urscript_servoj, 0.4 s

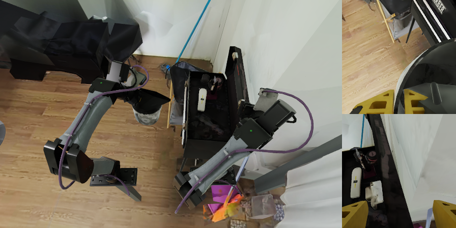R joints -55 41 64 -58 -30 -20, 184 -349 322, 82 -29 -50, -33 -94 0, 62. L joints -17 73 72 -55 8 13, 302 116 234, 49 -29 -82, -53 -85 -1, 5. Camera -193 -21 908, 51 -2 -86, -1 -100 1
servoj([-0.9527, 0.7231, 1.1116, -1.0087, -0.5194, -0.3444]) # right
rq_move(84) # right
servoj([-0.2897, 1.2799, 1.2559, -0.9551, 0.1428, 0.2334]) # left
rq_move(241) # left

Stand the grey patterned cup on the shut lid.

rq_move(82) # right
servoj([-0.2184, 1.2152, 1.2427, -0.9791, 0.2315, 0.3074]) # left
rq_move(255) # left
